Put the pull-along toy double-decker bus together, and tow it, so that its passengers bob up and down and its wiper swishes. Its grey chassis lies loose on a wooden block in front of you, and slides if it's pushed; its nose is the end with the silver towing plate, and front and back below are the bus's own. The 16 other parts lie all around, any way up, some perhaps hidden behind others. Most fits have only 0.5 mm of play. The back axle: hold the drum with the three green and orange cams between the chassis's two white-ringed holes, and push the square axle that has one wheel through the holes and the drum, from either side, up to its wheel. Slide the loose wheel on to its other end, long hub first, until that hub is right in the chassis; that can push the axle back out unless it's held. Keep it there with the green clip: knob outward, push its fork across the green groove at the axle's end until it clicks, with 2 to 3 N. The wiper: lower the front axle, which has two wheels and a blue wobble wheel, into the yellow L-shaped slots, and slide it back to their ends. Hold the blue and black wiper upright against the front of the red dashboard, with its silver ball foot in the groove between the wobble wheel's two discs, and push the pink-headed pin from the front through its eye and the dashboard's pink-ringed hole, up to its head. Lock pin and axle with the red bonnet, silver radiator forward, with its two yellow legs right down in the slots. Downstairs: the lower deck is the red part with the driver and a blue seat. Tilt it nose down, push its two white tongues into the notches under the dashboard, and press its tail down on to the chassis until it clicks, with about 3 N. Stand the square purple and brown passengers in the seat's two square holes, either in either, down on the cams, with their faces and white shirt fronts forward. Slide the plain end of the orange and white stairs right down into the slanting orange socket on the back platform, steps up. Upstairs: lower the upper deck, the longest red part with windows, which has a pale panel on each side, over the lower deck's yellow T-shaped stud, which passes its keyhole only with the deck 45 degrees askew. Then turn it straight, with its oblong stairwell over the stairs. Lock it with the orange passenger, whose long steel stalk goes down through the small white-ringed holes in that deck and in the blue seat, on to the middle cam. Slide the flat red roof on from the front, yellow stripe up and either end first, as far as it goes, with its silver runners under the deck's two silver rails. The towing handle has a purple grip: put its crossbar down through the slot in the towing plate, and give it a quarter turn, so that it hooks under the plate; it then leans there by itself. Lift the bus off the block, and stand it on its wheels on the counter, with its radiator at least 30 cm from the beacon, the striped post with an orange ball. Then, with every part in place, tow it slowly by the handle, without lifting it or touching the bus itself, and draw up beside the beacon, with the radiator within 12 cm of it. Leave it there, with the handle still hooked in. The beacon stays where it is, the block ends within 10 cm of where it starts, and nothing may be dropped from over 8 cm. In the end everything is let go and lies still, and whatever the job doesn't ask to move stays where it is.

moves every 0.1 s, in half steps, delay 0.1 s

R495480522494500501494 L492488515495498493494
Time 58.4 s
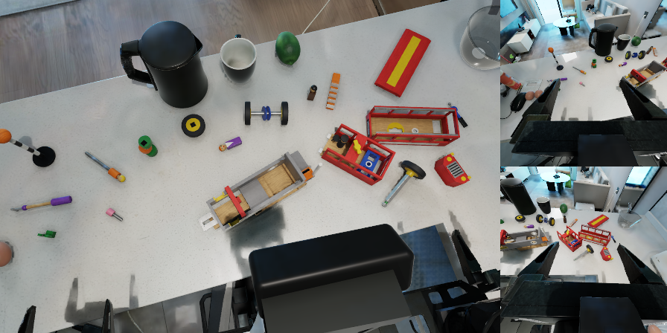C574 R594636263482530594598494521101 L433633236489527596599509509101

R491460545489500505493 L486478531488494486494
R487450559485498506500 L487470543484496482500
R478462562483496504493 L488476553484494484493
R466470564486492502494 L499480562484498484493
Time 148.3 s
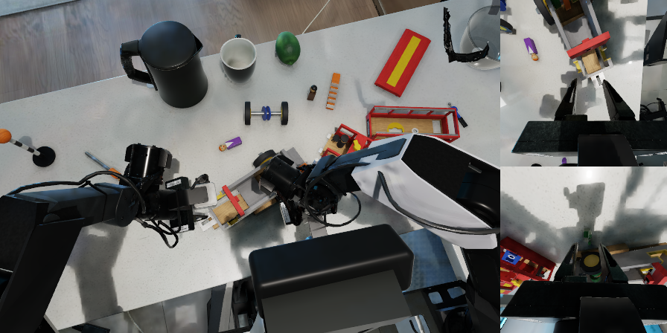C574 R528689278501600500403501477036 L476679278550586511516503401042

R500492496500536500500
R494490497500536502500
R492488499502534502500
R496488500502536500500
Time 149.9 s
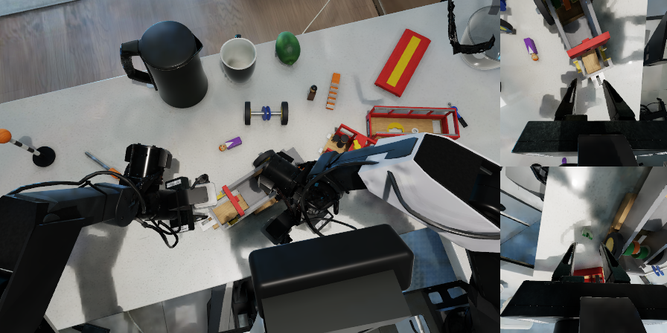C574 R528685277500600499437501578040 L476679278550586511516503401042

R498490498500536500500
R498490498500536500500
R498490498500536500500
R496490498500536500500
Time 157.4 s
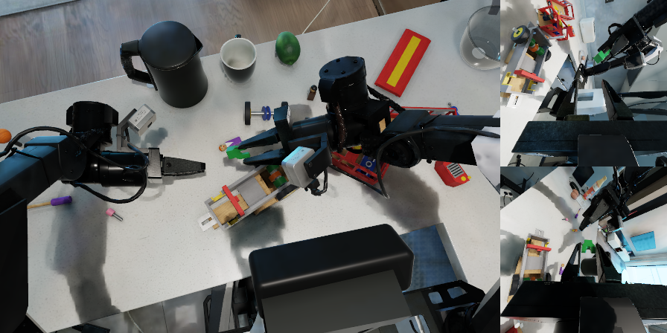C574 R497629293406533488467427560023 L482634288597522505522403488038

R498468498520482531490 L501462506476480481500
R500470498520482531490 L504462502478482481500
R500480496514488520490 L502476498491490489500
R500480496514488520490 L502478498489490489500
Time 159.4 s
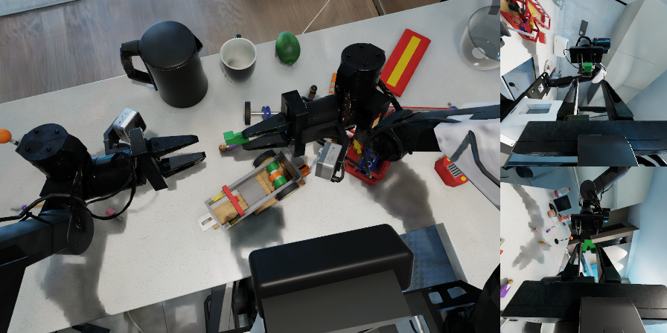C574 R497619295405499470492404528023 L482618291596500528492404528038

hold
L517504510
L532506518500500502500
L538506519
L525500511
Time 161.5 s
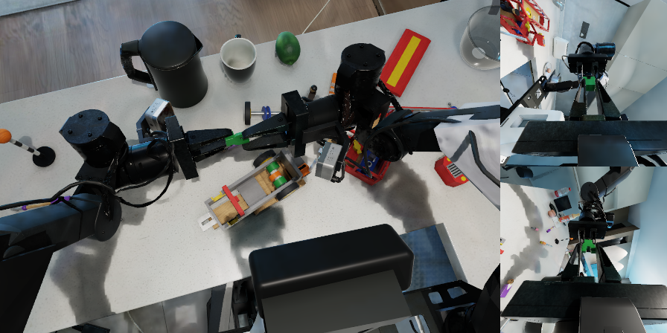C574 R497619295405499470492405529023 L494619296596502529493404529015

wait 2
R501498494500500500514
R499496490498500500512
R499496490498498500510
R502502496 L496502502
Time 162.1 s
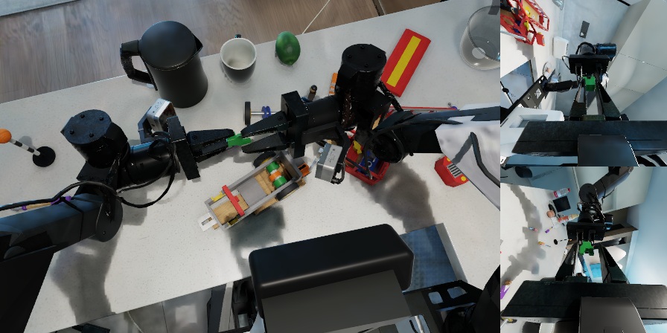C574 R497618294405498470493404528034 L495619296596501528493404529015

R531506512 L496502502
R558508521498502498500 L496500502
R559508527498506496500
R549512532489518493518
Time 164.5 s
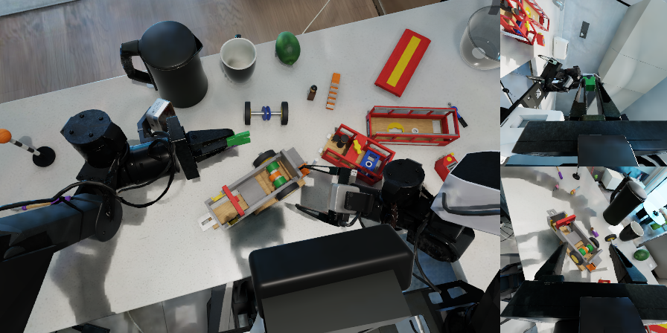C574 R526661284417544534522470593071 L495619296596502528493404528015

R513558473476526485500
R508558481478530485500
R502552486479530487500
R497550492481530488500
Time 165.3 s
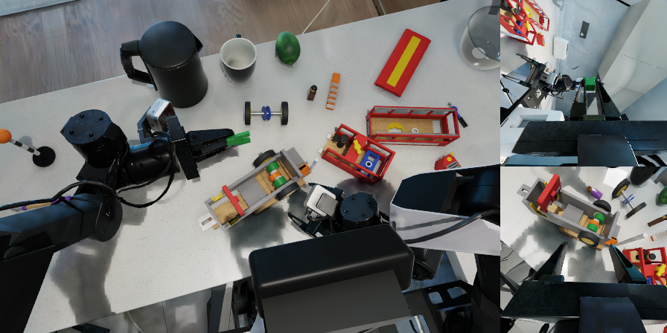C574 R527678281444565551559488580071 L495619296596502528493404528015

R496528500493522493500
R498524496497522494500
R499524494499520494500
R501520494497512494500
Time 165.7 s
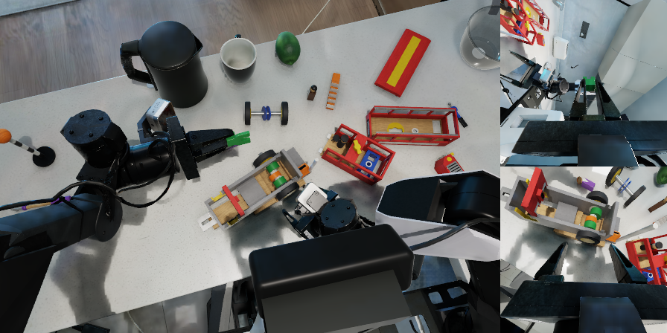C574 R526682282455568558572489569071 L495619296596502528493404528015

R501518494499518494500
R500518496502528496500
R495518489502520496500
R499516490500508496500
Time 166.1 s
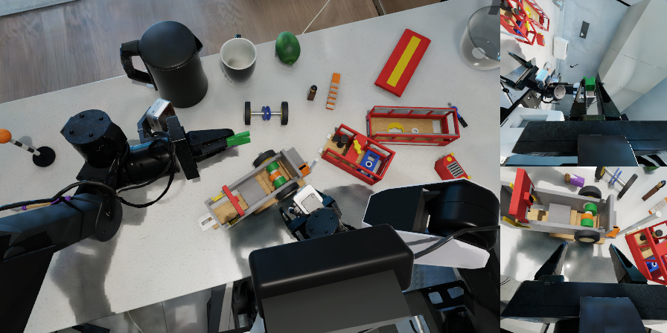C574 R525684281465568565582488557071 L495619296596502528493404528015

R503510494
R506508497
R506508499
R506506499
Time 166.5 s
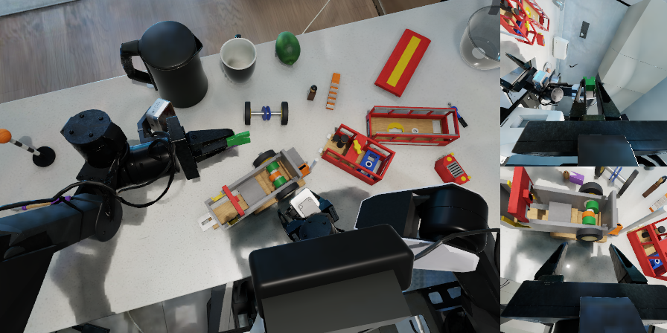C574 R525685281467567566583487555071 L495619296596502528493404528015

R506506499
R506506499
R504504500
R502504500
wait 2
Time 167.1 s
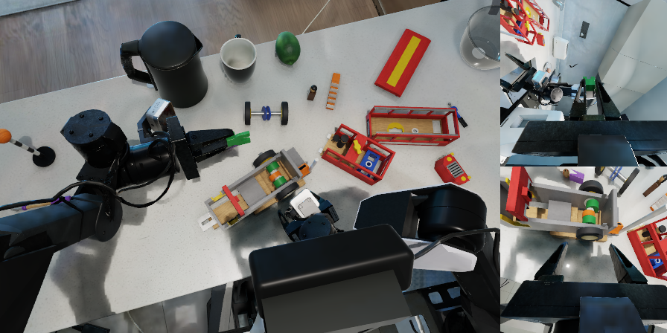C574 R525685280467568566583487555071 L495619296596502528493404528015

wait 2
R499514512498500498500
R495524522496500498500
R495528526
R495522522498500498500
R496516516
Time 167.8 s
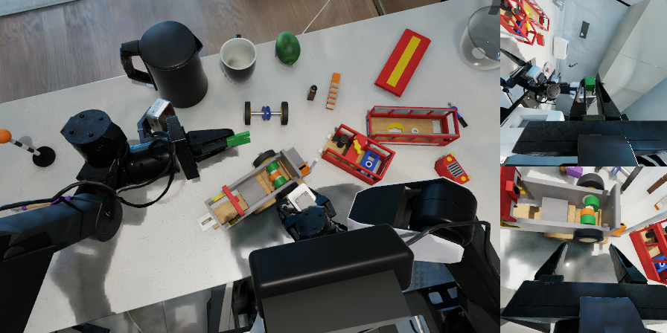C574 R525689284468570564583487555071 L495619296596502528493404528015

R492510513
R492510513
R493510511
R495512511
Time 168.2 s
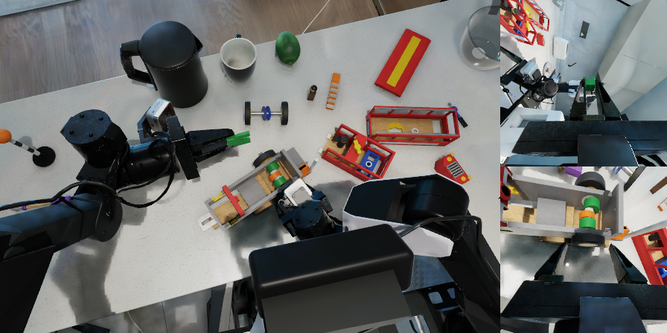C574 R524692286469570564583486555071 L495619296596502528493404528015

R493510511
R495508509
R495504505500498502460
R498502502500498502460
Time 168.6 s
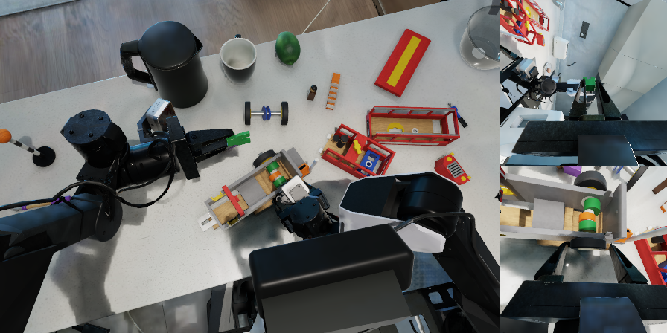C574 R523693288469570564582487555065 L495619296596502528493404528015

R500500502500500502460
R500498502500500500460
R500498502500500500460
hold
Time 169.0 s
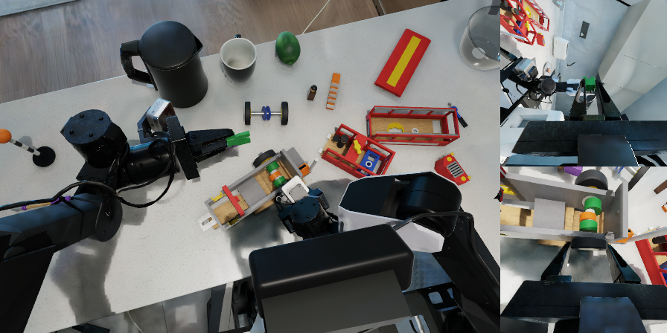C574 R523694288468570564582487555059 L495619296596502528493404528015

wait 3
L477518507497496506490
L452534514495492511490
L446538518495488511490
L476540529495488511490
L505548541494488515490
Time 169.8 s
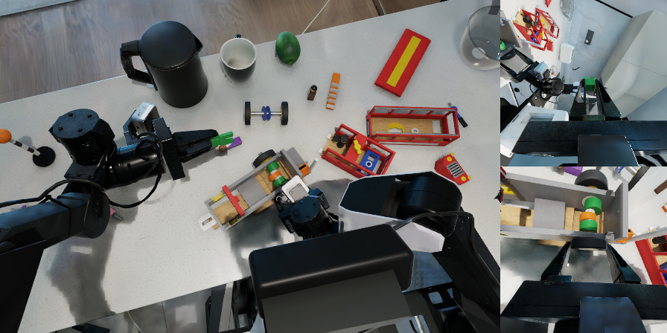C574 R523694288468570564582487555059 L487625299594509533498405531015

L521558547490488517490
L521536529495494509490
L523538523497496512490
L525552527494494519490
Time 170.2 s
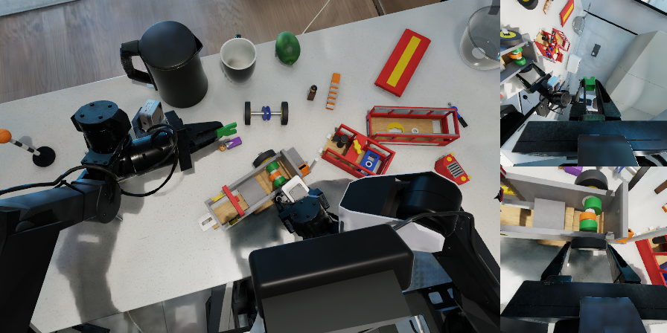C574 R523694288468570564582487555059 L489635306589520540505407536015

L531564530491494523490
L522540517494498513490
L521538511496500514490
L522552515495498522490
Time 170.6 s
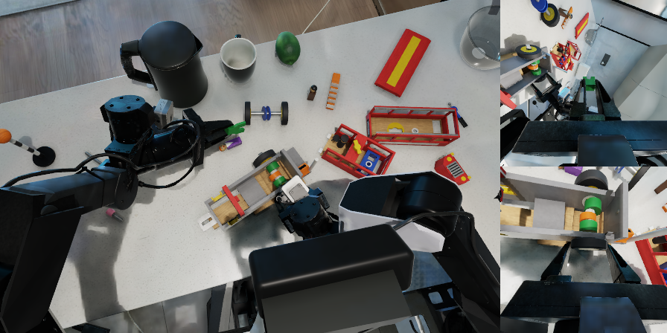C574 R523694288468570564582487555059 L493646311583535543517410540015

L526558515493498523490
L529566510493502525490
L527568507495502528490
L524554505495502522490
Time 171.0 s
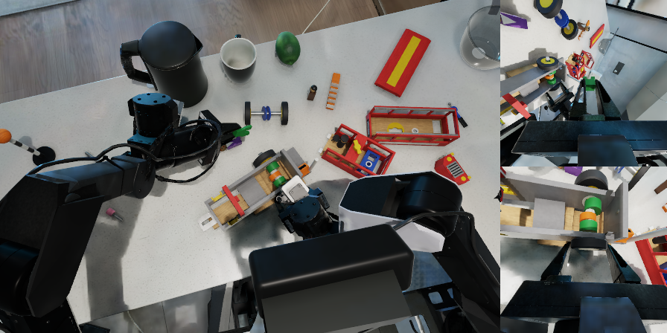C574 R523694288468570564582487555059 L496657314576550543531416544015

L522556499493504523490
L521562496494506530490
L521544496495506522490
L519542492496506520490
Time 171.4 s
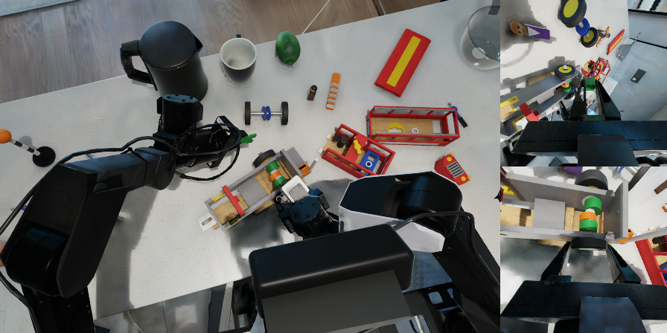C574 R523694288468570564582487555059 L499669314566565539546425547015

L515540494497506522490
L517536492498508520490
L513526493498506514490
L511520493499504512490
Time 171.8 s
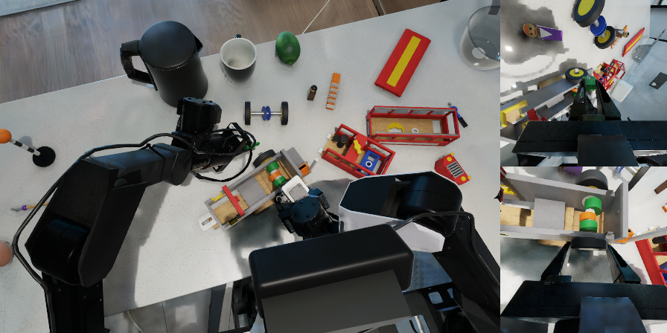C574 R523694288468570564582487555059 L500677312557574535558433546015

L509518495499504512490
L511516495499506510490
L509516495499504508490
L509514495499504508490
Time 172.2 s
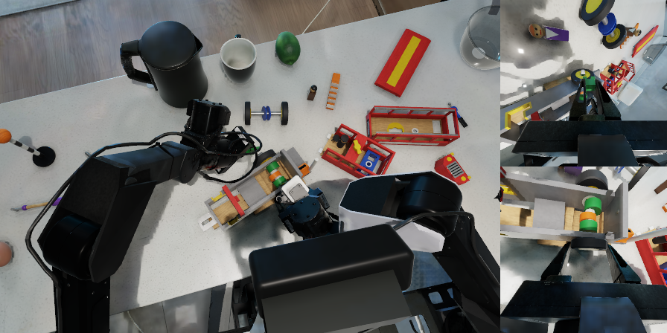C574 R523694288468570564582487555059 L501681311552579533564439546015

L509514493499504508490
L509512495499504508490
L509510495499504506490
L508504499
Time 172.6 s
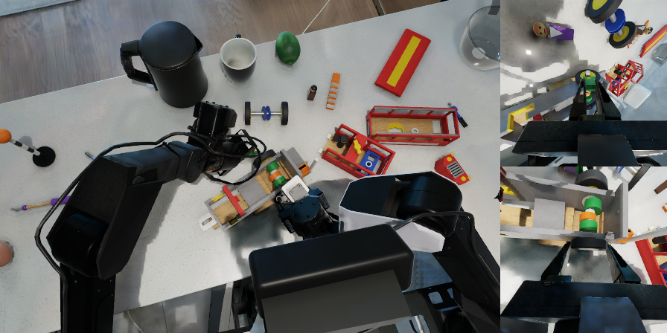C574 R523694288468570564582487555059 L501684310548582531569443545015

L506500499
L504498500
L504498500
L504498500
L504498500
L504498498
hold
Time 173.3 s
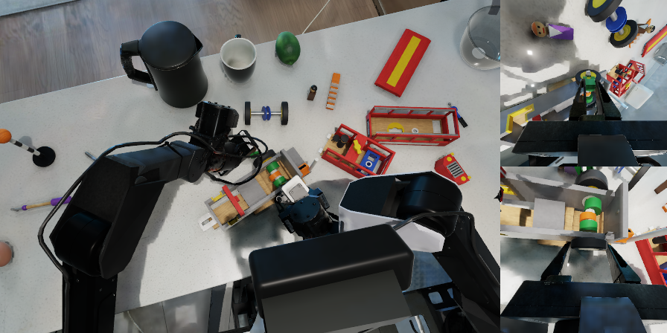C574 R523694288468570564582487555059 L502684310548582531569443545015

hold
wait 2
L506502499498500504490
L511506495497498508490
L515506494497498508490
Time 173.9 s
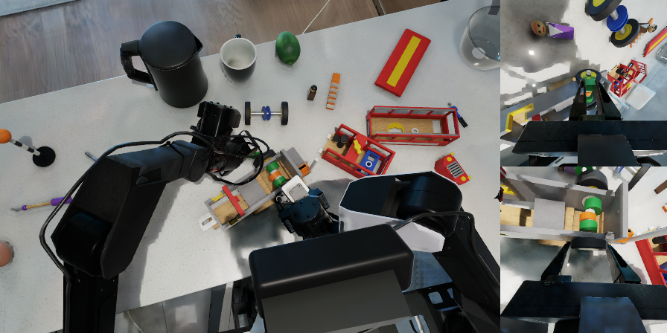C574 R523694288468570564582487555059 L502685310546584530570445545015

L513506493495498505490
L508502497
L504500498
hold
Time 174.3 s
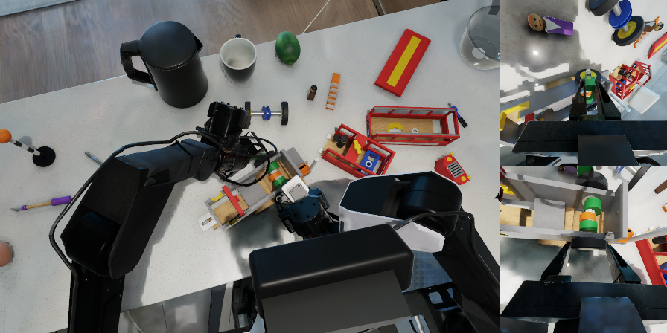C574 R523694288468570564582487555059 L504685309542586529572448546015

hold
L504504500
L506508501496500502490
L508510503
L507508505
L505508505
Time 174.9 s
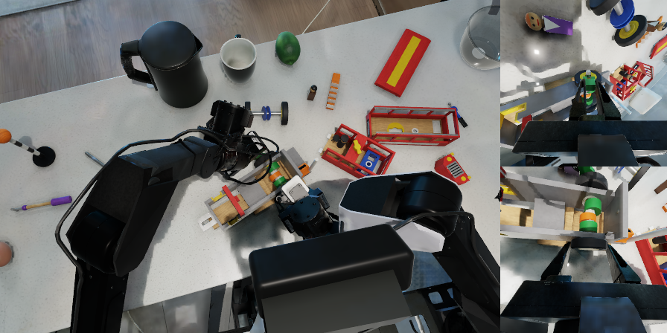C574 R523694288468570564582487555059 L505686310542586528572450547015

L506508503
L506510503
L506512503
L508512503
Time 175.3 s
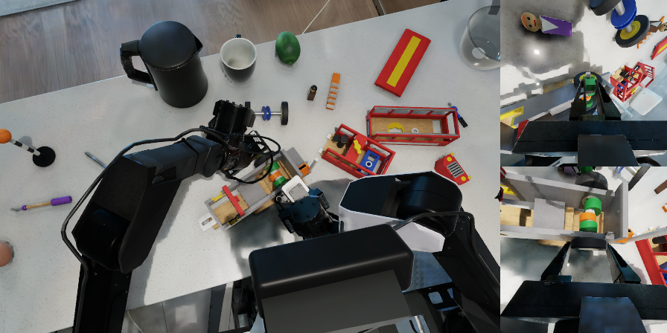C574 R523694288468570564582487555059 L505688310541587528573450547015

L508510503
L508512503
L508512503
L506508501
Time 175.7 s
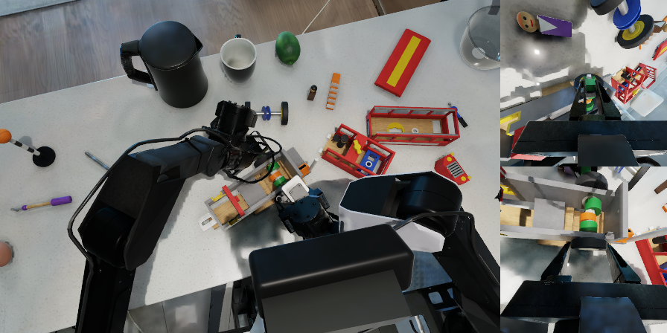C574 R523694288468570564582487555059 L506690311541587528573450547015

L504504500
L504504500
L504504500
L504504500
L504504500
L504504500
L504504500
L502504500
hold
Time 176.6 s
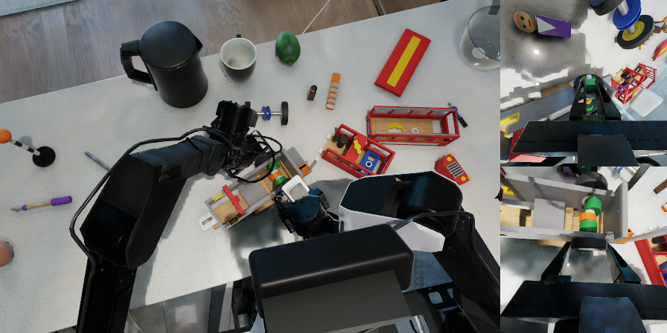C574 R523693288469570564582487555059 L506690311542587528572450548015

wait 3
R500502498 L496498500502500498490
R504502497 L490494501
L490494501500500500520
L490494501500500500520
L490494501500500502516
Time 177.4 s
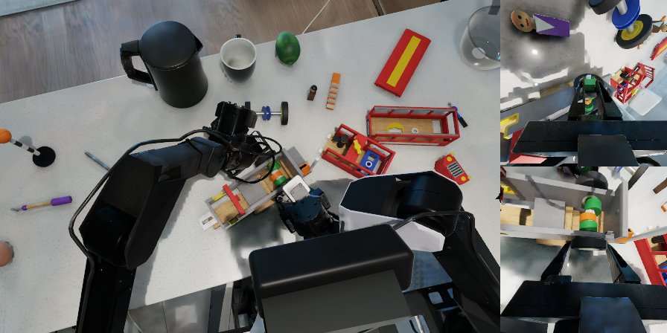C574 R523693288468570564582487555059 L507690311543586528572449547025

L490494501
L490494501
L490494503
L494496501
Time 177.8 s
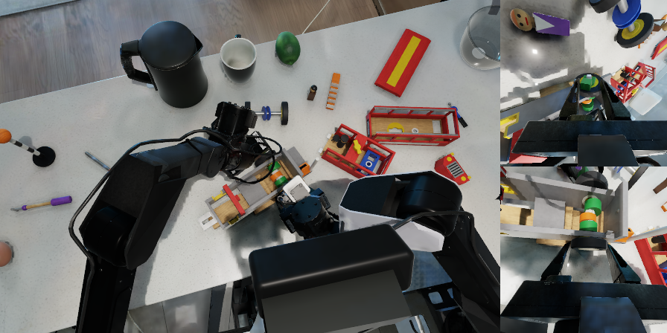C574 R523693288468570564582487555059 L507690311543586528572449547034

R500502500500500498514 L494496503
R500500500500500498512 L496498502
R500500500500500500510
hold
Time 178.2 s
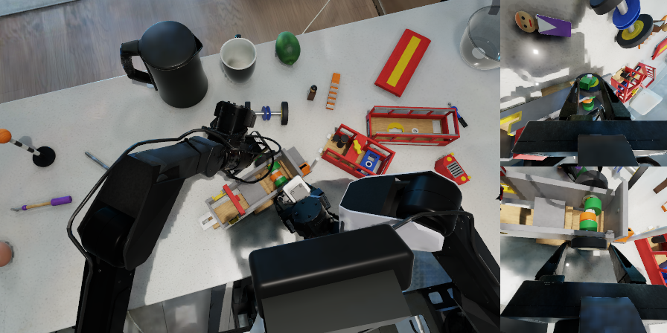C574 R523694288468570564582487555070 L506690311542586528572449547034

hold
hold
L487478492
L478456483
R506478481 L464448482
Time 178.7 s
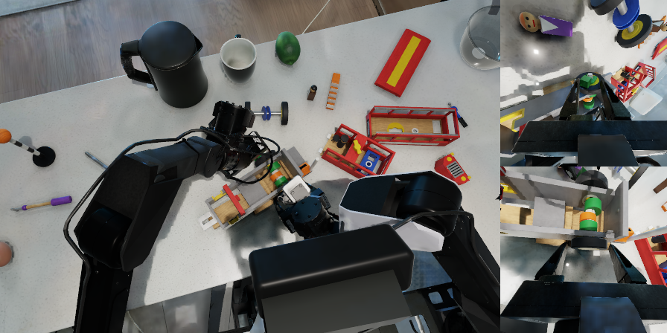C574 R523694288468570564582487555070 L505688310542586528572449547034

R515456461 L456454481
R510458465 L463474486
R498446484500492496500 L458492485
R497434496499488490500 L446500481
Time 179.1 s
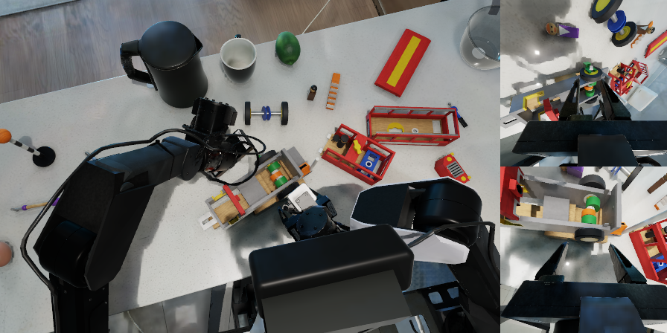C574 R526688282469571563581486556070 L497679308542586529572449546034

R490422501501488494500 L438506478
R493416511503488494508 L465500490
R505420513499486488508 L491500495
R506418517499486488500
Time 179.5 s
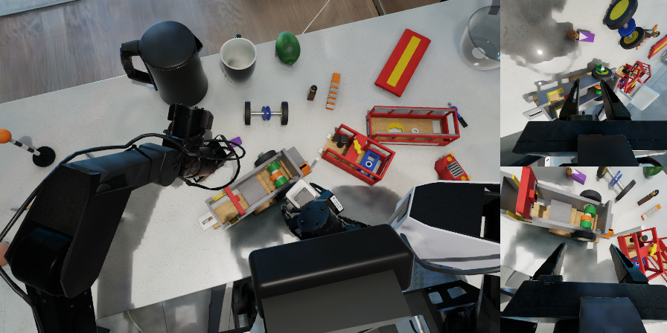C574 R527676282471575559574479564075 L488680305542586528572450547034

R502420532499480488500 L504502497
R503430545498476482500 L504502497
R506454537499490490500 L504502497
R499470544499488490500
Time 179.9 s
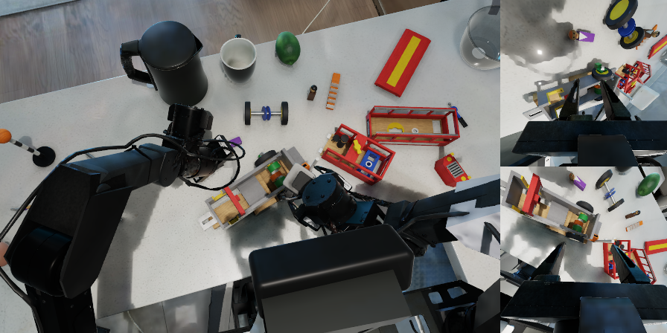C574 R527663287471579554561471574078 L488680305542586528572449547034

R496486552494476479500
R497488576494476481500
R498492582496476483500
R505498559497486488500
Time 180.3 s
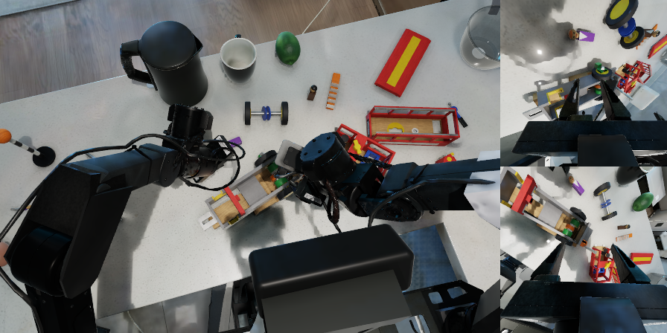C574 R527659298472584547542467584078 L488680305542586528572449547034

R505506557497488490500
R505514563495480489500
R506516569495484489500
R504524567495486489500
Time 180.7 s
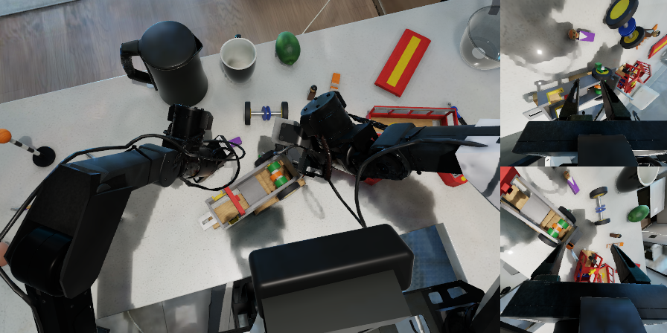C574 R527660309473587541528466590078 L488680305542586528572449547034

R498532566497484492500
R498542568497484492500
R498550564495486491500
R495556560495488493500
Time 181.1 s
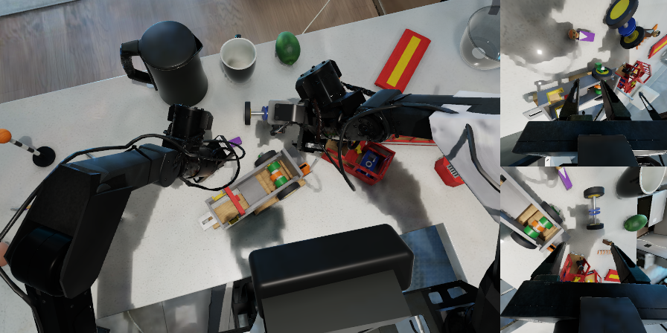C574 R526666321473589536514467593078 L488680305542586528572449547034

R496554552497490496500
R498538532498496496500
R503532525498496498500
R501530522498494498500
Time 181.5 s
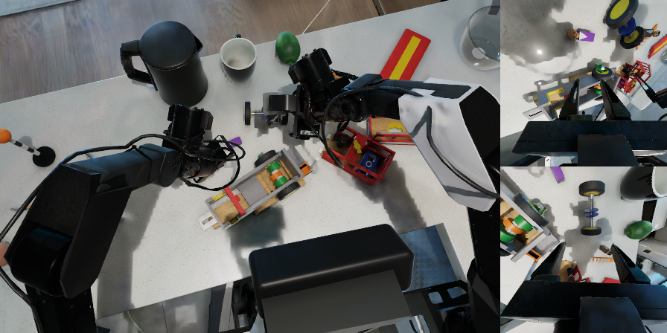C574 R525675330474591532506469595078 L488680305542586528572449547034

R505526525
R506528519498498498500
R505524513498496498500
R503518512
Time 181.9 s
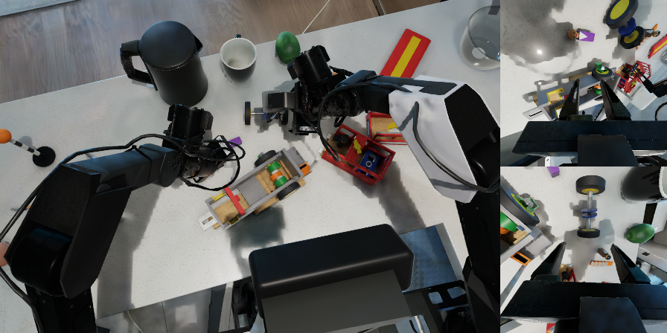C574 R525679334474591531503469595078 L488680305542586528572449547034

R503516510498498500500
R503514510
R505514511498498500500
R505514511
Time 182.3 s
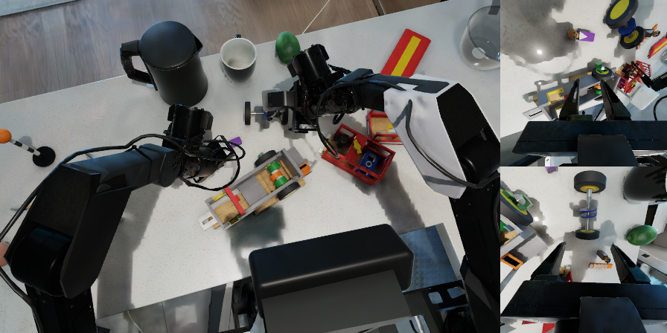C574 R525682336473592530502469595078 L488680305542586528572449547034

R503510506
R504504502
hold
hold
